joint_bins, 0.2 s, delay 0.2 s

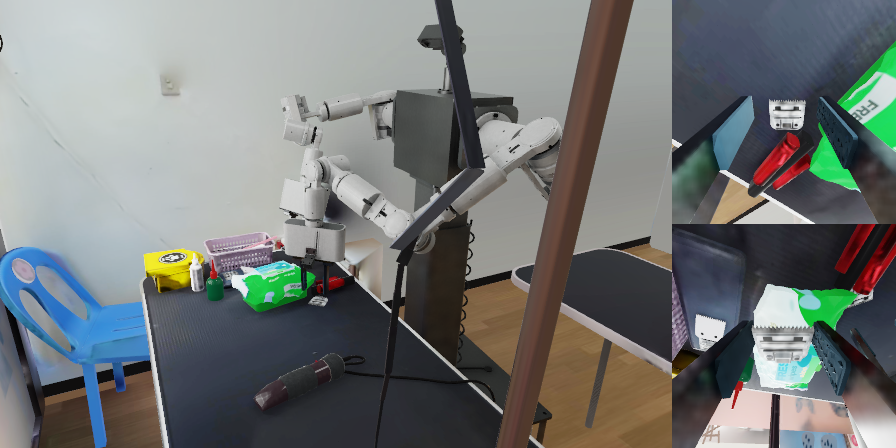R joints -11 89 12 -81 63 88 -130, 437 -74 132, 29 15 -95, -44 90 1, 45. L joints -136 -109 154 -71 -34 105 -122, 422 75 63, 0 -1 -100, 78 -63 1, 53. Camera 749 1150 653, -32 -88 -34, -94 34 0

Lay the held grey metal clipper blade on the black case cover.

123 122 129 141 124 125 132 108 129 126 126 128 132 130 130 141
